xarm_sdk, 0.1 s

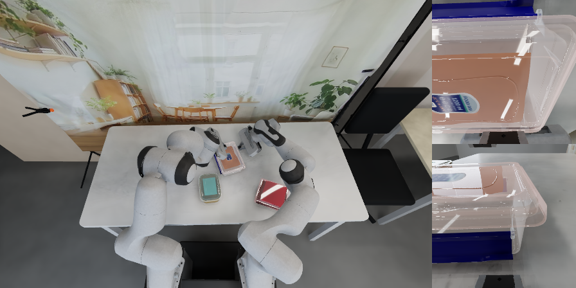R 665 -172 29, -27 77 -58, 95 31 -4, 0. L 614 -69 113, 19 -64 -74, 96 29 -1, 0. Camera -148 -40 1255, 57 2 -82, 2 -100 -1
right.set_servo_cartesian([665.0, -171.9, 28.6, -176.1, -54.3, 104.9])
right.set_gripper_position(0)
left.set_servo_cartesian([613.8, -68.7, 113.4, -179.2, 42.0, 107.5])
left.set_gripper_position(0)

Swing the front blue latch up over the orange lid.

right.set_servo_cartesian([669.1, -164.4, 23.7, -179.8, -55.9, 108.0])
left.set_servo_cartesian([609.4, -66.3, 102.2, -179.9, 40.5, 108.5])
